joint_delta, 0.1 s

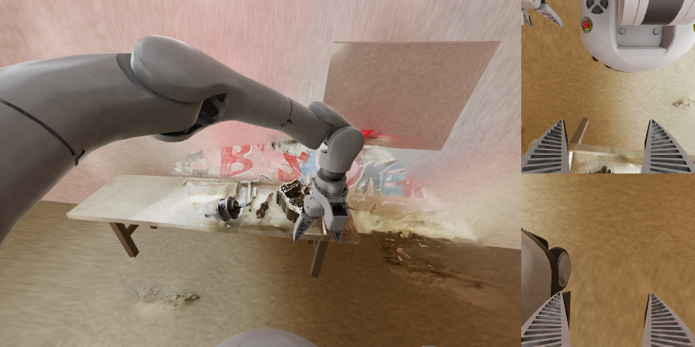R joints -94 -19 20 -119 8 -71 20, 150 -410 -121, 14 0 -99, -1 -100 0, 119. L joints -58 -9 120 -70 -21 -19 -66, 432 -149 229, 1 0 -100, -1 100 0, 119. Base. Camera 43 23 720, 84 0 -54, 0 -100 0

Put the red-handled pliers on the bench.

R500500500500500500500499 L500500500500500500500501 B509497499
